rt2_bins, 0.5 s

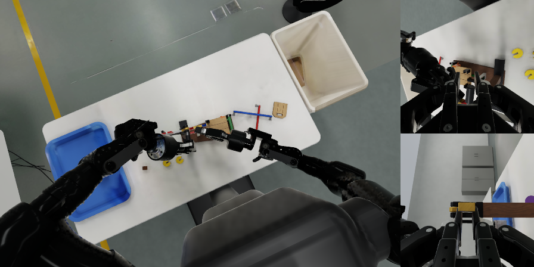R 331 22 207, 58 82 1, 1 1 -100, 15. L 272 75 238, -19 -48 -86, 10 86 -50, 28. Camera 235 51 926, 11 -4 -99, -33 -94 0

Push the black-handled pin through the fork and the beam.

0 128 128 128 127 129 128 177 128 128 128 128 128 128 255
